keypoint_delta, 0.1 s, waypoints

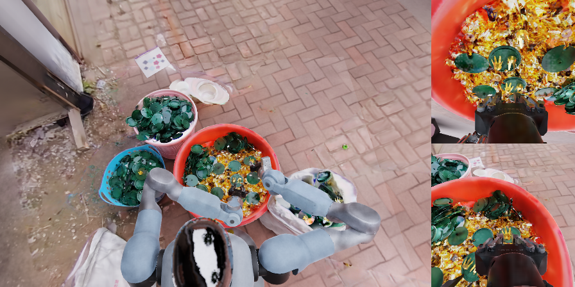R 187 1281 445, -19 80 57, 97 5 24, 21. L 114 1320 327, 19 74 65, -98 8 19, 29. Camera 1774, -1 92 40, 100 1 0

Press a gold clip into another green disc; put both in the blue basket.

R493529551520502506480500496 L503529523509498501496499502
